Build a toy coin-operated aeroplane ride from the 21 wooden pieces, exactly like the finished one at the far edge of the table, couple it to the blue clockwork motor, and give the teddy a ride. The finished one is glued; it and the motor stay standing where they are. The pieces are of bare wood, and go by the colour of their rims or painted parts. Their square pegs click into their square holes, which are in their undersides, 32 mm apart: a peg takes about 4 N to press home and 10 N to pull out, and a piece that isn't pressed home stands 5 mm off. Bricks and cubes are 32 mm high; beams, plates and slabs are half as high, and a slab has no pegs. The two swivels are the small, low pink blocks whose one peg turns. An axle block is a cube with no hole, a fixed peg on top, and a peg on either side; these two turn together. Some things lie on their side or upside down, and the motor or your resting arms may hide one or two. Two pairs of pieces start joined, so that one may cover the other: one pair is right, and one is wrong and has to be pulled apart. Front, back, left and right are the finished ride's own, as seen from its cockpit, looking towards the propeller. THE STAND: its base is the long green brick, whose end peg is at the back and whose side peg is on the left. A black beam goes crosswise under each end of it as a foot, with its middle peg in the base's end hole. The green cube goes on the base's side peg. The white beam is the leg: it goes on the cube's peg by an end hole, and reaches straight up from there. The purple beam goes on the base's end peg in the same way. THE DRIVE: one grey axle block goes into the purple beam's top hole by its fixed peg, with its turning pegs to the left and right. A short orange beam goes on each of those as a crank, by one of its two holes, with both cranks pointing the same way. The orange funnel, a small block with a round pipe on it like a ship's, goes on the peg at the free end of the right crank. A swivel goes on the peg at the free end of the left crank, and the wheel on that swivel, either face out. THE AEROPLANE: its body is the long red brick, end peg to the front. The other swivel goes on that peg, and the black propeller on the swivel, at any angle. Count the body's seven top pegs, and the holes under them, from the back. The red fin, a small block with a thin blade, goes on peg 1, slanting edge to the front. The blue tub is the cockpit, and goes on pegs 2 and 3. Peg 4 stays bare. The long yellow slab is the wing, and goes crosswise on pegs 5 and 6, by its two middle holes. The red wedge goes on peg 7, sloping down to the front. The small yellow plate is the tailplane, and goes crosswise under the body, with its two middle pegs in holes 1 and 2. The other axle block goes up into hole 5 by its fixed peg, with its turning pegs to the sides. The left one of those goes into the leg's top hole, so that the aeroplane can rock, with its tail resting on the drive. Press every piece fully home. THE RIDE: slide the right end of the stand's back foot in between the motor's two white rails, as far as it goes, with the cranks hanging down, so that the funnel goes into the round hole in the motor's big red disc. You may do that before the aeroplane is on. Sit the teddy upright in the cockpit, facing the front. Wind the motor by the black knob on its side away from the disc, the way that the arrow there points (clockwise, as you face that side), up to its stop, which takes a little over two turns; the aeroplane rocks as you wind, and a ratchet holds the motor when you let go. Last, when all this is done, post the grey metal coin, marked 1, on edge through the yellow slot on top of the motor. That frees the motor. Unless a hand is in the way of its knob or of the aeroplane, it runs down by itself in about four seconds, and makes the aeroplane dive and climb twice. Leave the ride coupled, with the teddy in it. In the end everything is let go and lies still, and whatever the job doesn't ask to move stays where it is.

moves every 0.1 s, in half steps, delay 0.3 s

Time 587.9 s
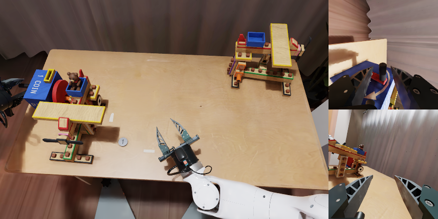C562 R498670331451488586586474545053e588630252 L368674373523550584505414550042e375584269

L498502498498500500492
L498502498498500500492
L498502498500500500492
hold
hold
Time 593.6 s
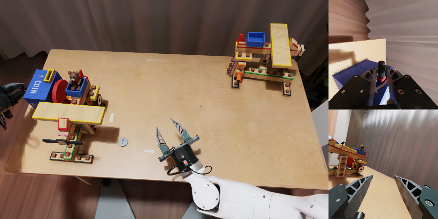C562 R498670331451488586586474545053e588630252 L368672370523548585505412548018e374583268

L499512490
L500506494
L500504496
hold
hold
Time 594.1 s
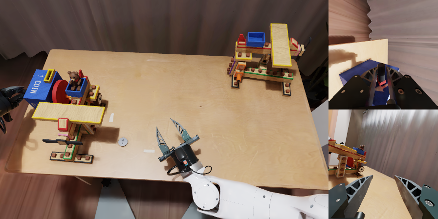C562 R498670331451488586586474545053e588630252 L367675368523549584505413550017e374583268

L500508494
L499514488
L498524480
L498532476
L498536478
L501536484
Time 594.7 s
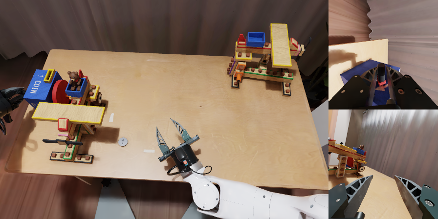C562 R498670331451488586586474545053e588630252 L367676367523549584505413549018e374583268

L500534494e514520525
L500536500e516524529
L502536506498502502490
L503536510
L503534516
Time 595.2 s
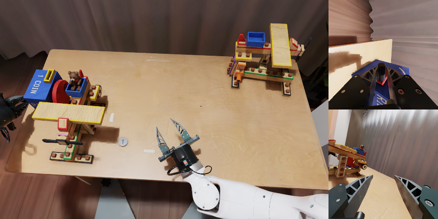C562 R498670331451488586586474545053e588630252 L366685363523549584505413549017e376589271

L504532520
L504526524
L504522526
L504516528
L504512530
